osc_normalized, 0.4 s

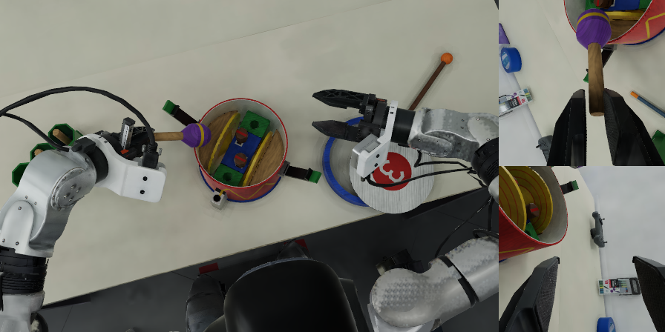R 302 -133 194, 49 84 -21, 43 -3 90, 55. L 311 122 225, 38 -55 -74, -62 45 -65, 12. Camera 86 30 932, 21 -5 -98, -24 -97 0

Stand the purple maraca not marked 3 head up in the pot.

[-0.002, 0.001, 0.000, 0.007, -0.006, 0.004, -0.37, 0.037, -0.294, -0.035, -0.287, 0.086, 0.029, 1.00]
